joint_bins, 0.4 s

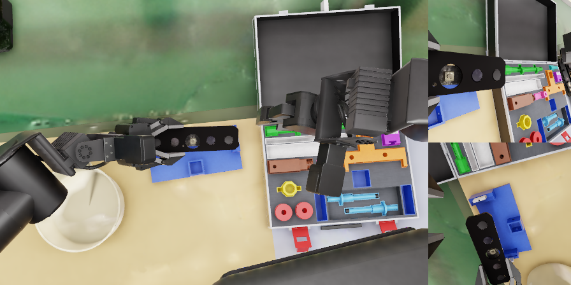R joints -29 -60 59 -129 40 -7 57, 314 -86 203, 20 46 -87, 30 82 50, 39. L joints -31 57 -72 -99 11 -8 -36, 331 96 116, 2 -78 -63, -96 17 -24, 50. Camera 190 50 904, 15 -3 -99, -22 -98 0

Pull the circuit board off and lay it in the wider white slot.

127 132 114 129 73 158 151 95 129 136 128 119 80 99 158 17
